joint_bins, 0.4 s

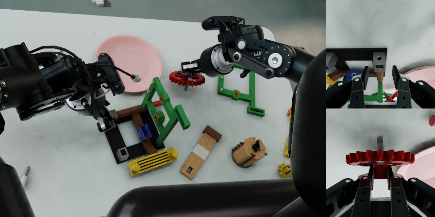R joints 80 -15 -15 49 -49 35 -16, 508 -169 71, 36 17 -92, -18 98 11, 23. L joints -74 18 19 -67 108 -17 -21, 395 60 49, 14 -48 -87, 96 26 1, 47. Camera 3 203 857, 42 -30 -85, -15 -95 27

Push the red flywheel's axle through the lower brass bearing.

119 113 144 143 168 119 110 19 135 116 128 143 129 132 128 23
